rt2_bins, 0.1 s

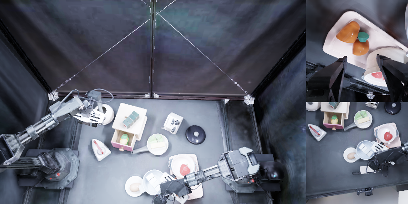R -78 -155 57, 16 -39 -91, 74 66 -15, 50. L 166 274 223, 3 -3 -100, 26 97 -3, 28. Camera -220 1 1242, 45 -1 -89, 2 -100 2

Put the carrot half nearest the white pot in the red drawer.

0 128 128 127 128 128 128 71 128 128 128 128 128 128 150
